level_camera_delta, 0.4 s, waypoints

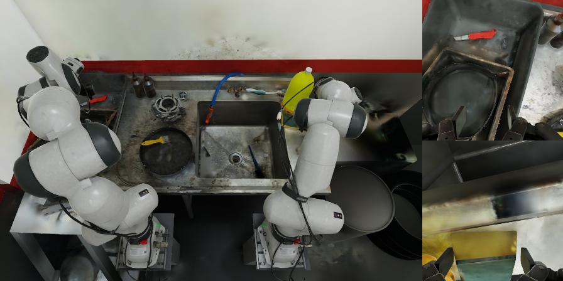R 516 1215 767, -46 88 9, -22 -1 -98, 89. L -560 909 698, -7 97 25, 96 0 26, 61. Camera 1518, 1 88 47, 100 -1 0

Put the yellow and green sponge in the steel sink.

R500499501500500500460 L500500500500500500499
